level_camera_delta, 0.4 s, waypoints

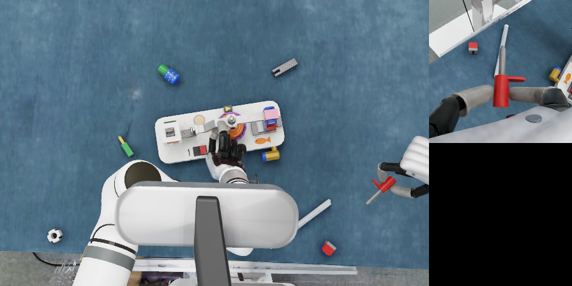R 348 900 55, -54 75 -37, -71 -18 68, 15, tips 0 97 120, -16 112 149, -14 79 81, -30 80 71, -46 83 61. L 13 987 199, -19 -5 98, -19 98 1, 10, tips -2 95 116, 20 108 143, 18 80 82, 34 81 71, 54 79 71. Camera 1120, 0 99 15, 100 0 0

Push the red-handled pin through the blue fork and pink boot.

R500500500500500500485t500500500i500499500l500500500 L500510499500500500490t500500501i500500500
